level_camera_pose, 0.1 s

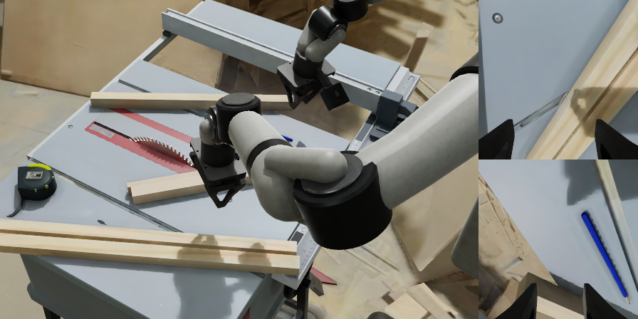R 134 841 959, -8 99 7, -83 -2 -56, 30. L -33 822 695, -5 100 -2, 38 0 -93, 52. Camera 931, 1 73 68, 100 -1 0
R533710490492599507417498444030 L492705424495600498538500407052

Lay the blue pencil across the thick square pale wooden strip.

R529712489491599507424497435030 L489703415497600498541500409052
